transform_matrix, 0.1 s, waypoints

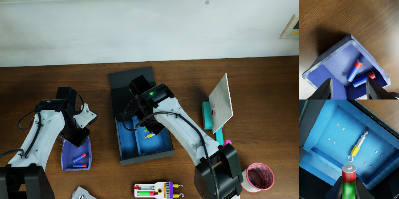R 392 -10 127, 9 7 -99, -73 -67 -12, 13. L 359 249 98, -2 0 -100, -55 -83 1, 34. Camera 60 -7 941, 47 0 -88, -3 -100 -1
right matrix: 0.678 -0.729 0.092 0.392 -0.735 -0.675 0.073 -0.010 0.009 -0.117 -0.993 0.127; gripper: 0.013
left matrix: 0.834 -0.551 -0.018 0.359 -0.551 -0.834 -0.001 0.249 -0.015 0.011 -1.000 0.098; gripper: 0.034

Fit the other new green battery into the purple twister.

right matrix: 0.970 -0.227 0.089 0.342 -0.238 -0.959 0.155 0.005 0.050 -0.172 -0.984 0.144; gripper: 0.000
left matrix: 0.839 -0.544 -0.020 0.358 -0.544 -0.839 0.001 0.250 -0.017 0.010 -1.000 0.097
